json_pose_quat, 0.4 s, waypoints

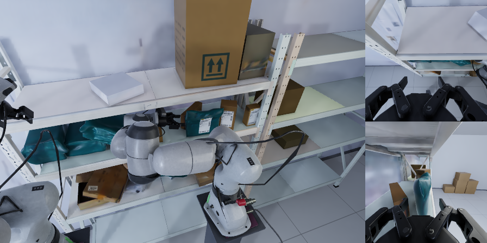R 509 -327 150, 1 -98 -21, -100 -1 2, 88. L 357 405 412, 49 -1 -87, -1 -100 0, 88. Camera -445 -17 907, 76 -25 -61, -31 -95 0
{"right": {"position": [0.509, -0.327, 0.150], "rotation": [0.449, 0.558, -0.541, 0.441], "gripper": 0.088}, "left": {"position": [0.357, 0.405, 0.412], "rotation": [0.002, 0.967, -0.006, 0.255], "gripper": 0.088}}

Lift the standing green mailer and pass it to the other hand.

{"right": {"position": [0.516, -0.390, 0.141], "rotation": [0.450, 0.544, -0.554, 0.441]}}
